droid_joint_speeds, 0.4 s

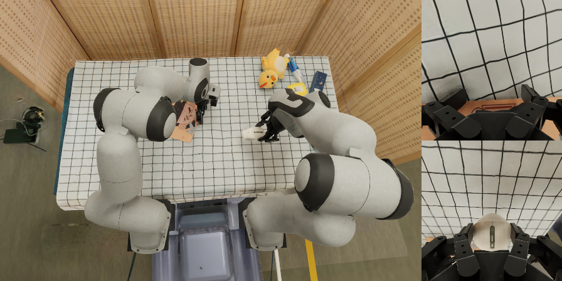R joints 15 -11 -28 -160 35 136 0, 339 -240 124, -3 50 -86, -100 -7 0, 54. L joints -12 34 -12 -116 -3 135 37, 472 11 9, -29 -4 -96, -93 23 27, 85. Camera -47 2 1170, 32 -2 -95, -2 -100 1

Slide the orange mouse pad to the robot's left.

[0.00, 0.00, 0.00, 0.00, 0.00, 0.00, 0.00, 0.83, 0.01, 0.00, -0.01, -0.01, -0.01, 0.02, 0.04, 0.00]
